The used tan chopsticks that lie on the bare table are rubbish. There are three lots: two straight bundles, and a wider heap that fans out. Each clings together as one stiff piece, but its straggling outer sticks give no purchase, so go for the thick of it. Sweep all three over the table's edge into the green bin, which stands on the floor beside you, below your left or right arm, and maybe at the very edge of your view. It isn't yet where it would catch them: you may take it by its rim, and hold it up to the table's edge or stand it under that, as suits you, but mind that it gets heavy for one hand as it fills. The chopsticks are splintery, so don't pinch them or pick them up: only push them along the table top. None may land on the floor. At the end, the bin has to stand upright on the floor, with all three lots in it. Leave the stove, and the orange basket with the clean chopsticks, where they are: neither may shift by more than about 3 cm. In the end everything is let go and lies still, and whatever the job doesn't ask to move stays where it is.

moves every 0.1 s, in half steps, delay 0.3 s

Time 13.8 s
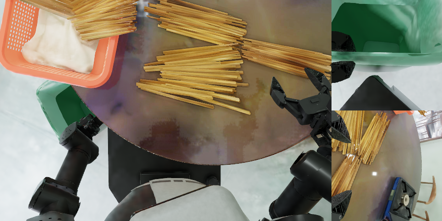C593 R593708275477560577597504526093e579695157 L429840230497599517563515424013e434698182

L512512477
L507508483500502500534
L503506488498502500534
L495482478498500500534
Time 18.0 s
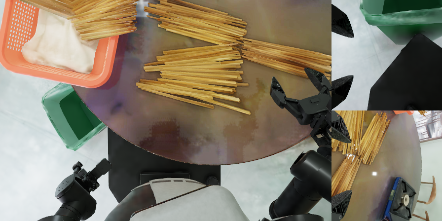C593 R593708275477560577597504526093e579695157 L424820174489599499562506422076e417680142

L506502474
L506502474
R502502500e504498500 L506504474
R506506498498496496500e514496495 L504502478
R514512495495492490500e532490492 L503502486
R518518495493490484500e547484487 L503502488
R524524492493486480500e559476482 L503502490
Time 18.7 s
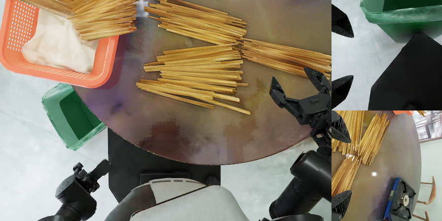C593 R593708275477560577596504527093e581695157 L425821173490599498562505422076e417680142

R525528490491482479500e571468481 L503502490
R533534486486480477500e583458482 L503502490
R535534486486478473500e591448486 L503500492
R537534485486474473500e596438489 L502500494
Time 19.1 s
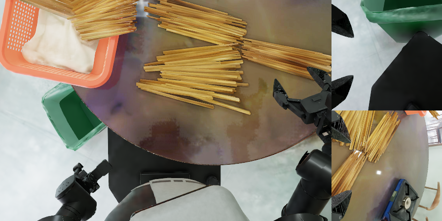C593 R596711274477565572593494535093e590691155 L425821172490599498562505422076e417680142

R535536486484472473500e598428497 L502500496
R539536487482470471500e599418509
R531534488482468471500e598410519
R527532488482466473500e590402532
